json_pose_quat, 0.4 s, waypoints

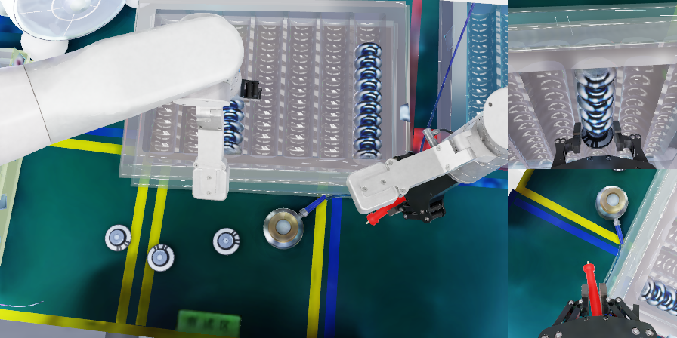R 306 -102 113, -22 36 -91, 86 52 0, 13. L 443 136 79, 22 2 -97, -7 100 0, 40. Camera 149 14 890, 23 9 -97, 12 -99 -6
{"right": {"position": [0.306, -0.102, 0.113], "rotation": [0.188, -0.480, -0.851, -0.105], "gripper": 0.013}, "left": {"position": [0.443, 0.136, 0.079], "rotation": [0.112, -0.033, 0.993, 0.004], "gripper": 0.040}}

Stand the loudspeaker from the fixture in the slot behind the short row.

{"right": {"rotation": [0.189, -0.480, -0.850, -0.106], "gripper": 0.000}, "left": {"position": [0.442, 0.136, 0.077], "rotation": [0.112, -0.034, 0.993, 0.005], "gripper": 0.001}}
